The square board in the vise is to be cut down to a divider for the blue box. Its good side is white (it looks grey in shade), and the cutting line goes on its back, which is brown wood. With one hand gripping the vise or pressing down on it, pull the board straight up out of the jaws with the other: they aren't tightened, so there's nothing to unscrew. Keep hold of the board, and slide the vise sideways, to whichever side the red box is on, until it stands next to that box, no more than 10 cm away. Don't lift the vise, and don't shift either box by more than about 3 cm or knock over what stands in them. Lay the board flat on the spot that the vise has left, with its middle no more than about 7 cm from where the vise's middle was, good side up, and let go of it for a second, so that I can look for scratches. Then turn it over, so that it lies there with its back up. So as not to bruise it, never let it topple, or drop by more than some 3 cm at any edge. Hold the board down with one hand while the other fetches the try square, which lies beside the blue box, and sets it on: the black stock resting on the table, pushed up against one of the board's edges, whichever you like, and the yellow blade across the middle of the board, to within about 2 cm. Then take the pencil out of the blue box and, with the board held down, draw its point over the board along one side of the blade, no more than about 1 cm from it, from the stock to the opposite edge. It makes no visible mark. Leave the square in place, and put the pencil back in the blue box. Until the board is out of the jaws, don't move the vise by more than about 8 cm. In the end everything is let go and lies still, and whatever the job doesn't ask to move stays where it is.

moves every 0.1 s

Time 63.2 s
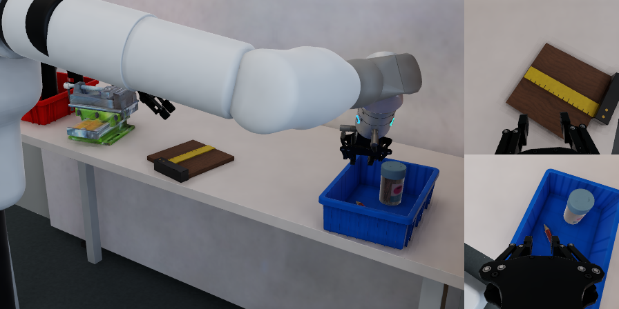C524 R561620514507576565401500512024e508551409 L464627597566574488481501402038e349573568

R503494502
R502496501
R502497501
R501498500
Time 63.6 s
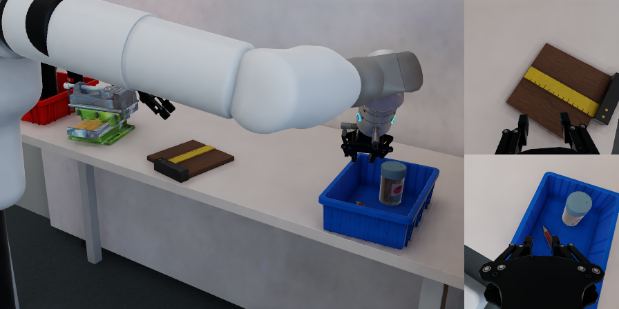C524 R561619514508575565401500512024e508551409 L464627597566574488481501402038e349573568

R501499500
hold
hold
hold
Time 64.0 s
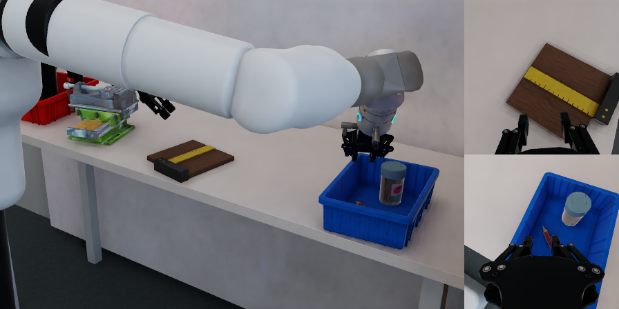C524 R561619514508575565401500512024e508551409 L464627597566574488481501402038e349573568

hold
hold
hold
hold
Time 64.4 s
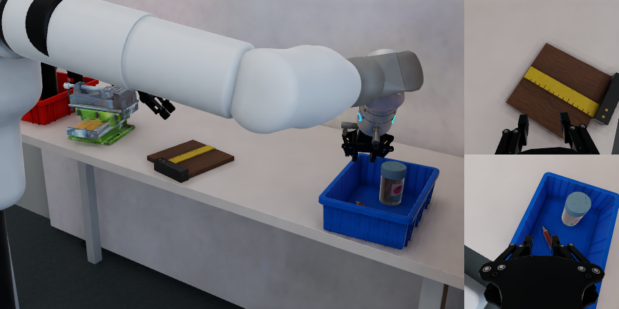C524 R561619514508575565401500512024e508551409 L464627597566574488481501402038e349573568

hold
hold
hold
hold
